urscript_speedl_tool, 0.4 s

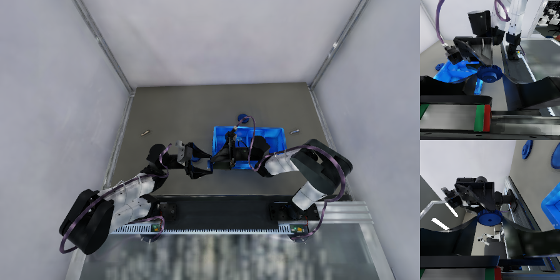R -14 678 271, -100 1 0, 1 100 -2, 61. L -33 673 263, 100 0 2, 2 -1 -100, 61. Camera 855, -4 87 48, 100 4 0

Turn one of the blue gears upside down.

speedl(in_tool([0.001, 0.002, 0.001, -0.01, 0.01, 0.01]), a=5) # right
rq_move(193) # right
speedl(in_tool([0.002, -0.001, 0.000, 0.00, 0.00, 0.00]), a=5) # left
rq_move(174) # left
